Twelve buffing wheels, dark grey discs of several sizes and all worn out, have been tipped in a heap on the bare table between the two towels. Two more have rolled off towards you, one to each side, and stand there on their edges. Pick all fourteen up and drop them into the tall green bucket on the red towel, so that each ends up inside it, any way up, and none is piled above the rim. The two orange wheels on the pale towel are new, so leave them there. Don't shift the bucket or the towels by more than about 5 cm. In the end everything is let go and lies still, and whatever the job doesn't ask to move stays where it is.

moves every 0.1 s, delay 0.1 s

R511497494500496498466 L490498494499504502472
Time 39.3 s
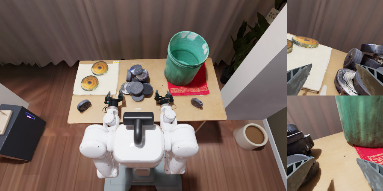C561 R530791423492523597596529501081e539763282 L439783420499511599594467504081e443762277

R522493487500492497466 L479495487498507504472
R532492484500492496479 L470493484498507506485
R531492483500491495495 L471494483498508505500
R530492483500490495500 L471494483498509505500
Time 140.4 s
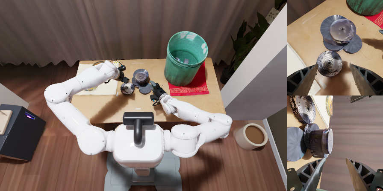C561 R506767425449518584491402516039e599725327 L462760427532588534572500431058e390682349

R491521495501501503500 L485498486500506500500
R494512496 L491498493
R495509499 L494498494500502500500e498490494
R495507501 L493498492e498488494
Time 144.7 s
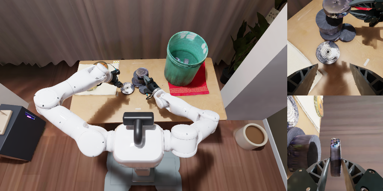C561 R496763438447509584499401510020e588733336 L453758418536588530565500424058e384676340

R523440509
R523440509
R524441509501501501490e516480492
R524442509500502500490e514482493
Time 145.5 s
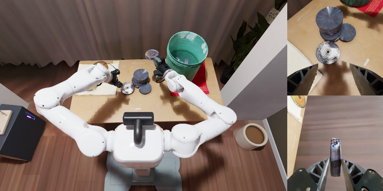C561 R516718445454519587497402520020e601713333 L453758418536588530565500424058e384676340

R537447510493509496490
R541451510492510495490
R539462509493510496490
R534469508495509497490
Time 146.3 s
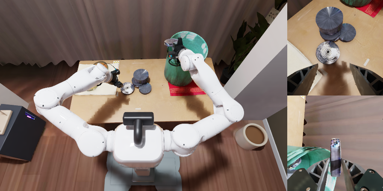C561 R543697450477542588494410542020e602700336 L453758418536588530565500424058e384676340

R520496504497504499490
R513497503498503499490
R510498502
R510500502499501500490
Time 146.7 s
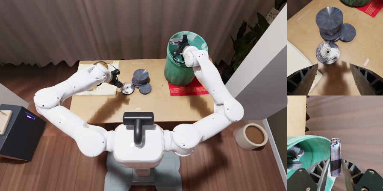C561 R549696452482547587494412546020e602699337 L453758418536588530565500424058e384676340

R513501502498502500490
R511500501
R509499501499502499490
R509500501
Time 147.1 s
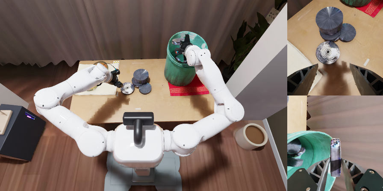C561 R554697452484549586495413549020e602699336 L453758418536588530565500424058e384676340

R509499502499501499490
R508500501
R506499501500501500526
R503499500500501500526
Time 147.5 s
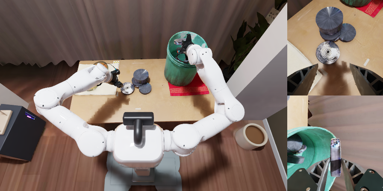C561 R556697453485550585494414550022e602698336 L453758418536588530565500424058e384676340

R502499500500501500521
hold
hold
hold
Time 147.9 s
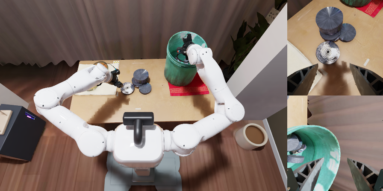C561 R556696453485550585495413550045e602698336 L453758418536588530565500424058e384676340

hold
hold
hold
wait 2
R489499494500498500531
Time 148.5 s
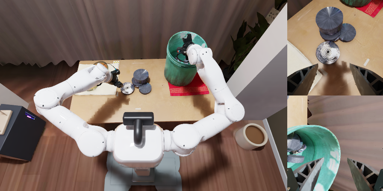C561 R556697453485550585495413550045e602698336 L453758418536588530565500424058e384676340

R477498488500495500531
R470501485501493500519
R470505485501494501500
R471513487500494501500
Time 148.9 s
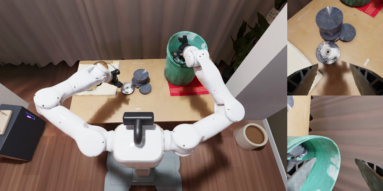C561 R547697448480549585492413549075e602699336 L453758418536588530565500424058e384676340

R472517489500494500500
R475522491500494500500
R477526492499494500500
R480530493499494500500
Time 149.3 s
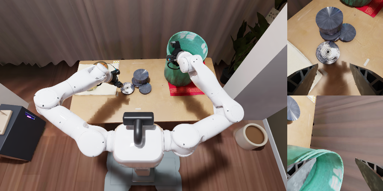C561 R537703444473549583488413547076e602701335 L453758418536588530565500424058e384676340

R481531494500494501500
R484533495499494501500
R485534496499493500500
R487534497499494500500
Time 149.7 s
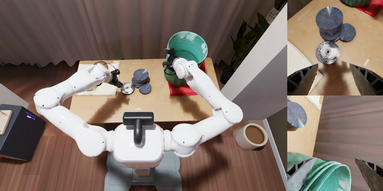C561 R530715443466548581485413546076e603705334 L453758418536588530565500424058e384676340

R488535497499494500500
R488535497500494500500
R490535498500494501500e498516496
R490535497499493501500e497516497
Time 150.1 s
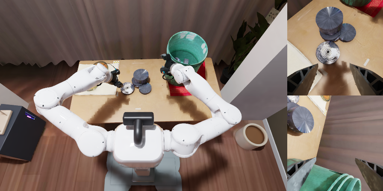C561 R525728442459548578481412544076e602709333 L453758418536588530565500424058e384676340

R489535498499494501500
R489535498500494501500
R488535497500493501500
R490535498500493501500
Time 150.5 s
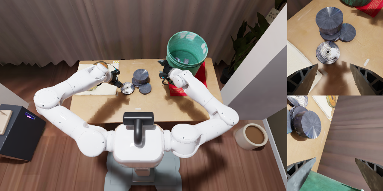C561 R521741441451547574477412541076e601714332 L453758418536588530565500424058e384676340

R489534498500493501500
R489535498500493501500
R489535497500493501500
R489535497500494501500
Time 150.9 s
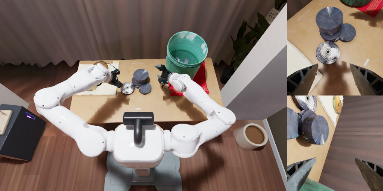C561 R517756441443545568474411537076e599719332 L453758418536588530565500424058e384676340

R488534497500493502500
R487534497500493502500
R488534498500494501500
R491521498500496501500
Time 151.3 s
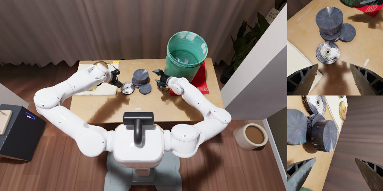C561 R513767440437544564472410534076e596723334 L453758418536588530565500424058e384676340

R492517499500496501500
R490517499500495501500
R490520498500496501500
R493512499e493510501
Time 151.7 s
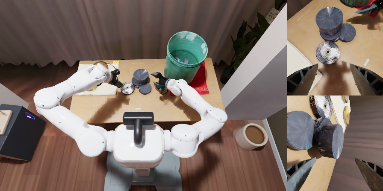C561 R510775440433543560470410532076e593726336 L453758418536588530565500424058e384676340

R493510500
R492508501500498501500
R492507500
R494506501
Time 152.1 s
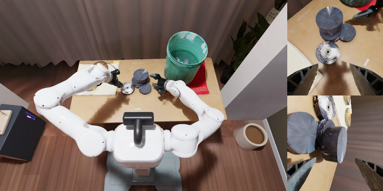C561 R508779440431543559470410531076e591729337 L453758418536588530565500424058e384676340

R493506501
R493506500500498500500
R493506500
R495503501
